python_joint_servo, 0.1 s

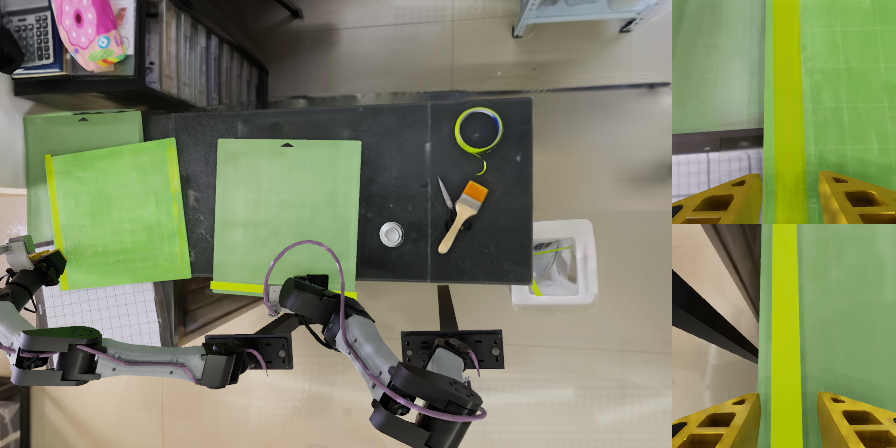R joints 60 91 35 2 -15 -19, 136 95 30, 6 63 -77, 100 -10 -1, 29. L joints 71 143 120 -51 32 62, 255 710 35, 58 4 -82, 9 -100 1, 28. Camera 289 -211 1055, -1 20 -98, -6 -98 -20
right.servo_j([1.049, 1.586, 0.611, 0.043, -0.268, -0.329])
right.gripper.move(0.029)
left.servo_j([1.246, 2.490, 2.088, -0.898, 0.558, 1.076])
left.gripper.move(0.028)

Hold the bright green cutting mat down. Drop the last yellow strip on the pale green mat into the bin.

right.servo_j([1.050, 1.624, 0.591, 0.098, -0.264, -0.325])
left.servo_j([1.248, 2.503, 2.051, -0.862, 0.559, 1.079])
left.gripper.move(0.027)
